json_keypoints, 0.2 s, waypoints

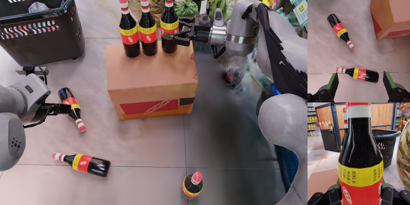R 708 4 390, 17 99 0, 98 -17 -2, 65. L 345 360 378, 46 -1 -89, 1 -100 2, 88. Camera 3 4 987, 52 6 -85, 3 -100 -5
{"right": {"points": [687.2, -114.7, 390.2, 665.9, 10.8, 390.7, 749.7, -3.8, 388.9]}, "left": {"points": [290.4, 361.5, 485.3, 345.7, 306.3, 379.5, 344.5, 413.9, 377.5]}}

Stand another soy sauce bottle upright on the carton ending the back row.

{"right": {"points": [696.5, -105.6, 376.0, 695.8, 16.6, 376.5, 740.6, 8.3, 376.6]}}
